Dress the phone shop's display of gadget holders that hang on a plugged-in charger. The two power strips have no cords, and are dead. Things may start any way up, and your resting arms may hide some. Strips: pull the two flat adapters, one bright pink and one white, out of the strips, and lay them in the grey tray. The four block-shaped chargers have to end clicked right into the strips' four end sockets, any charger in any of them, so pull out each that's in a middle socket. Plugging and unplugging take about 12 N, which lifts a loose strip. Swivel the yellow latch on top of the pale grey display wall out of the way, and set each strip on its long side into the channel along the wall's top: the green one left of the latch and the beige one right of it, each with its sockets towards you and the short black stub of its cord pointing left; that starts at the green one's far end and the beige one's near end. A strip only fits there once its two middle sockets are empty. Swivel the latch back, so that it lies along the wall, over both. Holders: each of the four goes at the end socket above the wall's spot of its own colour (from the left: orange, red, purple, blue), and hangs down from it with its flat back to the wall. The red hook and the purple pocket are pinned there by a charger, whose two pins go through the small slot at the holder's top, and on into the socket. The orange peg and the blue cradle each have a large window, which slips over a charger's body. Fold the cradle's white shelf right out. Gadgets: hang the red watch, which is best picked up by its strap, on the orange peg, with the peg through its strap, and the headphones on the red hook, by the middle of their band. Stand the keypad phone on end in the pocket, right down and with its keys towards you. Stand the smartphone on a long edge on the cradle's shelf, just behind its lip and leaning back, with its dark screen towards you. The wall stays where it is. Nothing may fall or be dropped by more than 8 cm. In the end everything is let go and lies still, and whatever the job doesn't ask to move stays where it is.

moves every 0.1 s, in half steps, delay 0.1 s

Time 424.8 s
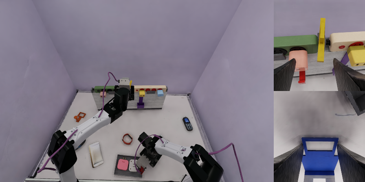C546 R532717311501600500426501567056 L484641389504516599600498496065

R501502495 L510502525
R502502496 L504500523
R502502496 L501502518
R502502496 L502504515
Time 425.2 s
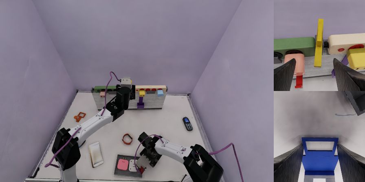C546 R532717311501600500426501567056 L485642392504517599600498496065

R502502496 L505506516
R501502495 L506506518
R501502495 L505506516
R501502495 L503502512
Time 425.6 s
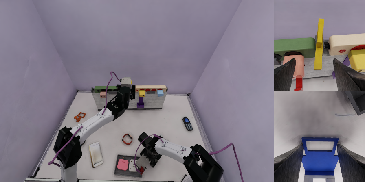C546 R532717311501600500426501567056 L486644394504517598600498496065

R502502496 L504498507
R502502496 L504492507
R502502496 L503492505
R501502495 L503492505
R501502495 L503492505
R501502495 L503492505
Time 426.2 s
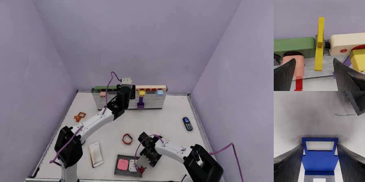C546 R532717311501600500426501567056 L485645394504518598600499496065

R502502496 L503492505
R502502496 L502494503
R502502496 L501494502
R501502495
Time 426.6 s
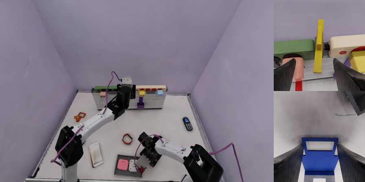C546 R532717311501600500426501567056 L486644395505516599600499495065

R501502495
R501502495
R502502496
R502502496
R502502496 L499502498498500501500
R502502496 L497502499
R502502496 L496504498499500503500
R501502495 L495504496
R501502495 L490504499
R501502495 L485506502
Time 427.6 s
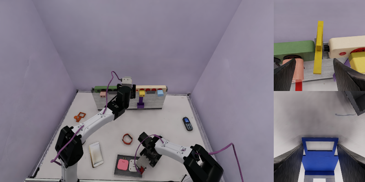C546 R532717311501600500426501567056 L486644395505516599600500495065

R502502496 L480506505499498503500
R502502496 L483506503
R502502496 L483504503498498501500
R501502495 L485506502
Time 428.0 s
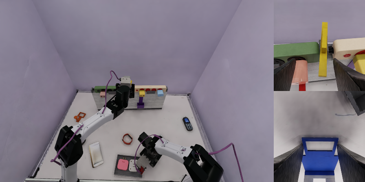C546 R532717311501600500426501567056 L484644396503516599600500496065

R501502495 L483506503498498501500
R501502495 L480506505498496501500
R502502496 L479506503
R502502496 L480504502498496501500
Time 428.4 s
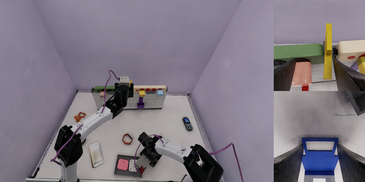C546 R532717311501600500426501567056 L482644398502516599600500498065

R502502496 L479506503
R502502496 L475504505498494501500
R502502496 L469506506498492501500
R501502495 L467504507498492501500
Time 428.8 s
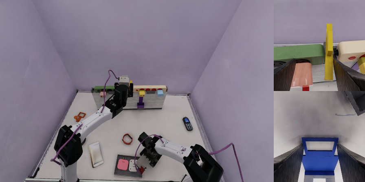C546 R532717311501600500426501567056 L481644398503516599600500497065

R501502495 L461504509498490501500
R501502495 L456504512498488501500
R502502496 L451504512499486503500
R502502496 L445504513499484503500
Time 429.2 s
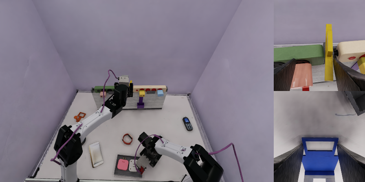C546 R532717311501600500426501567056 L481644398505516599600499495065

R502502496 L445504513499484503500
R502502496 L439504514499482503500
R501502495 L436504516499480503500
R501502495 L429504518499478503500
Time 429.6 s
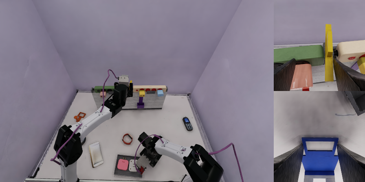C546 R532717311501600500426501567056 L482644399506516598600499494065

R501502495 L429504518499478503500
R502502496 L423504519499476503500
R502502496 L419504519499474503500
R502502496 L417504520499474503500
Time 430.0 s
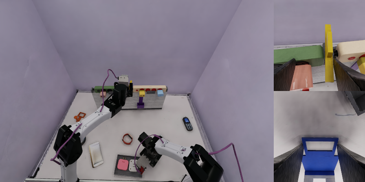C546 R532717311501600500426501567056 L482644399507516598600499493065

R501502495 L419504519500472504500
R501502495 L418504517500472504500
R501502495 L418504517500472504500
R502502496 L418502517500472504500
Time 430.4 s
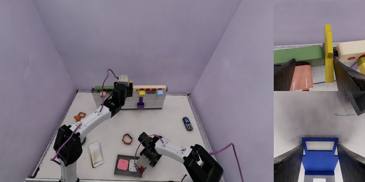C546 R532717311501600500426501567056 L482644399508516598600498492065

R502502496 L418504517500472504500
R502502496 L418504517500472504500
R501502495 L418504517500472504500
R501502495 L418502517500472504500
R501502495 L419500508500472504500
R502502496 L419498496500472504500
R502502496 L422492469500472504500
R502502496 L424486440499472505500
R501502495 L441482418497476506500
R502502496 L459472406497478506500
R502502496 L462472427498480508500
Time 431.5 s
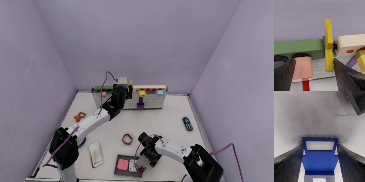C546 R532717311501600500426501567056 L481644393507516598600497493065

R502502496 L487482450499486505500
R501502495 L516498468499496505500
R501502495 L523512475494500506500
R501502495 L532514495496504505500
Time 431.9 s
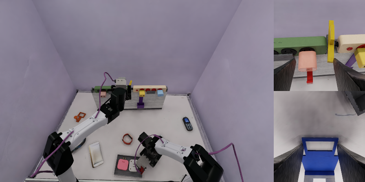C546 R532717311501600500426501567056 L480639388503514599600497498065

R502502496 L530516513496504505500
R502502496 L526516522
R502502496 L519524521496502505500
R501502495 L511522519496502505500
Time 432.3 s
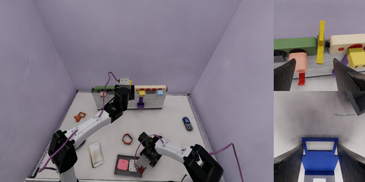C546 R532717311501600500426501567056 L485640390504514599600498496065

R501502495 L506516518
R501502495 L502512520
R502502496 L498510513
R502502496 L498512513
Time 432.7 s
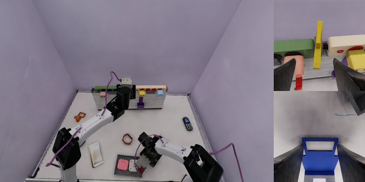C546 R532717311501600500426501567056 L486642393505515599600498496065

R502502496 L500514512
R501502495 L503514512
R501502495 L501516509
R502502496 L501514506
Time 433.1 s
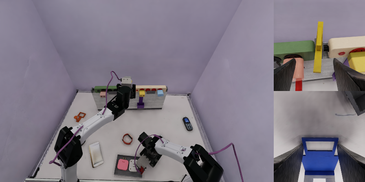C546 R532717311501600500426501567056 L486643395505516599600499496065

R502502496 L501508502
R502502496 L501504502
R501502495
R501502495
R502502496
R502502496
R502502496
R501502495
R501502495 L497502499
R501502495
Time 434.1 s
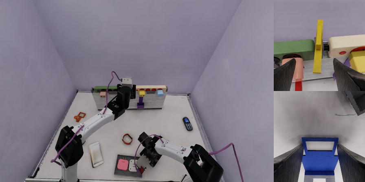C546 R532717311501600500426501567056 L486644395505516599600500495065

R502502496 L496502498499500503500
R502502496 L495502496
R502502496 L490502499
R501502495 L485502502
R501502495 L480502505500496500500
R502502496 L483502503
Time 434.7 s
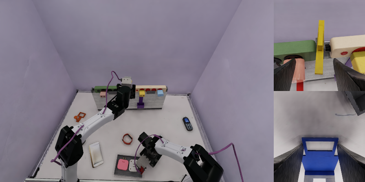C546 R532717311501600500426501567056 L485644396505516599600500495065

R502502496 L485502502
R502502496 L485502502
R501502495 L480502502500496500500
R501502495 L479504503
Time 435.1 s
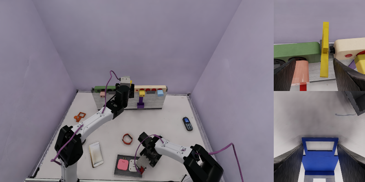C546 R532717311501600500426501567056 L483644397503516599600500497065

R502502496 L480504502498496501500
R502502496 L482504501
R502502496 L479504503498494501500
R501502495 L474504503498494501500
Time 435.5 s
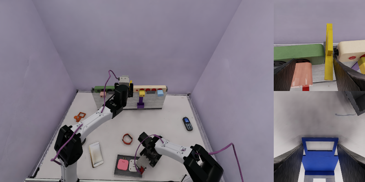C546 R532717311501600500426501567056 L481644398503516599600500497065

R501502495 L469504506498492501500
R501502495 L466504506498490501500
R502502496 L461504509498490501500
R502502496 L455504510499488503500
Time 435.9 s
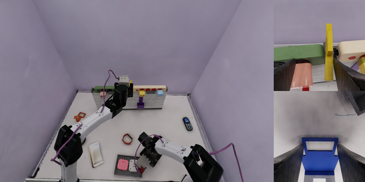C546 R532717311501600500426501567056 L481644398504516599600500496065

R502502496 L451504512499486503500
R501502495 L445504513499484503500
R501502495 L444504511499482503500
R502502496 L439504514499480503500
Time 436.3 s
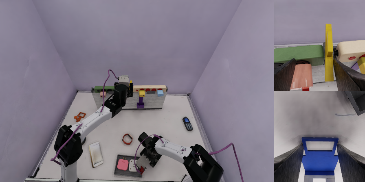C546 R532717311501600500426501567056 L482644399506516598600499494065

R502502496 L435504515499478503500
R502502496 L428504516499478503500
R501502495 L428504516499478503500
R501502495 L423504519499476503500
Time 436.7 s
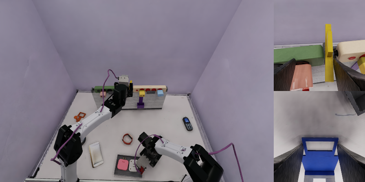C546 R532717311501600500426501567056 L482644399507516598600499493065

R502502496 L419504519499474503500
R502502496 L416504518499472503500
R502502496 L418502517499472503500
R501502495 L418504517499470503500
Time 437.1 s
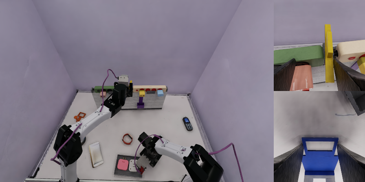C546 R532717311501600500426501567056 L482644399508517598600499492065

R501502495 L418502517500470504500
R501502495 L418504517500470504500
R502502496 L418502517499470503500
R502502496 L417502516499470503500
R502502496 L417502516499470503500
R501502495 L418504517500470504500
R501502495 L418500506500470504500
R502502496 L419498496499470503500
R502502496 L421492467499470503500
R502502496 L424486440499472503500
R501502495 L440480417499474505500
R501502495 L459472406497478506500
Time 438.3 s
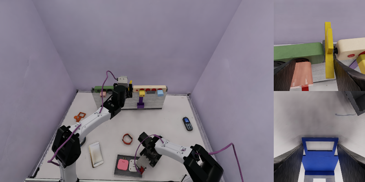C546 R532717311501600500426501567056 L481645396508516598600497492066

R501502495 L462470427500478507500
R502502496 L487478450499486505500
R502502496 L516492468499494505500
R502502496 L523506475496500505500
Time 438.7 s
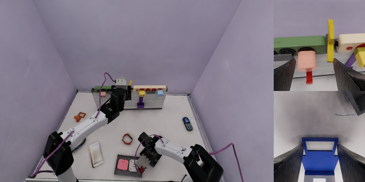C546 R532717311501600500426501567056 L479640388503515599600498498065

R502502496 L531508494496504505500
R502502496 L530510513
R501502495 L525512520498502504500
R501502495 L519520521496502505500
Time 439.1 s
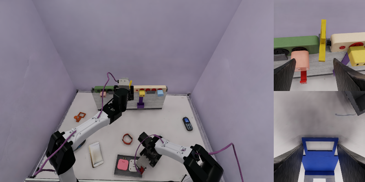C546 R532717311501600500426501567056 L484639389505514599600498496065

R501502495 L510522517496502505500
R502502496 L507512519
R502502496 L501508518
R502502496 L498506513
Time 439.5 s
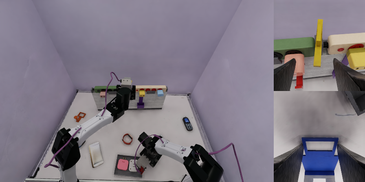C546 R532717311501600500426501567056 L486642392505515599600499495065

R502502496 L500508512
R501502495 L503508510
R501502495 L504508511
R501502495 L502510508
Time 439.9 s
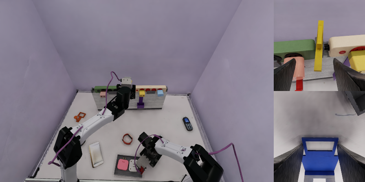C546 R532717311501600500426501567056 L486643394505515599600499495065

R502502496 L501508506
R502502496 L501504502
R502502496
R501502495
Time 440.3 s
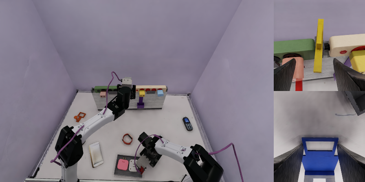C546 R532717311501600500426501567056 L486645395505516599600500495065

R501502495
R501502495
R502502496
R502502496
R502502496
R502502496 L500502500
R502502496 L497502499498500501500
R501502495 L496502498
R501502495 L496502498
R501502495 L489504502
R502502496 L484504505499498503500
R502502496 L480504505
R502502496 L481504504
R501502495 L483504503498498501500
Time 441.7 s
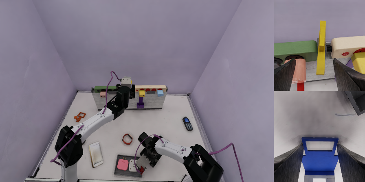C546 R532717311501600500426501567056 L484644396504516599600500496065

R501502495 L483504503498496501500
R501502495 L481504504
R502502496 L478504506
R502502496 L478504506498496501500
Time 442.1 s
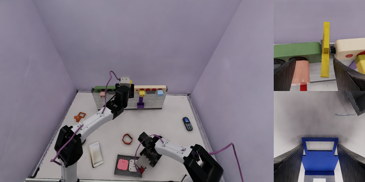C546 R532717311501600500426501567056 L483644397503516599600500497065

R502502496 L478504506
R502502496 L477504504498494501500
R502502496 L473504506498494501500
R502502496 L469504506498492501500
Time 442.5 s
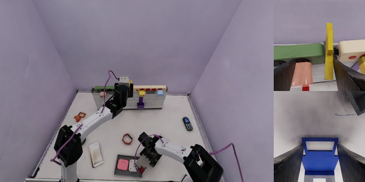C546 R532717311501600500426501567056 L481644398503516599600500497065

R501502495 L466504508498492501500
R501502495 L461504509498490501500
R501502495 L456504512498488501500
R502502496 L450504513498486501500
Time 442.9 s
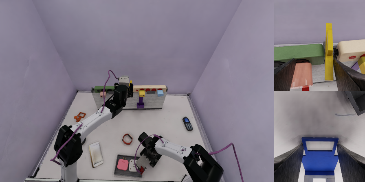C546 R532717311501600500426501567056 L481644398505516599600500495065

R502502496 L445504513499484503500
R502502496 L445504513499482503500
R501502495 L439504514499480503500
R501502495 L434504517499480503500
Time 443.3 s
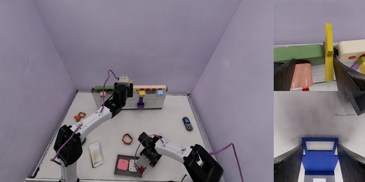C546 R532717311501600500426501567056 L482645399506516599600499494065

R501502495 L428504519499478503500
R502502496 L429504518499478503500
R502502496 L423504519499476503500
R502502496 L417504520499474503500
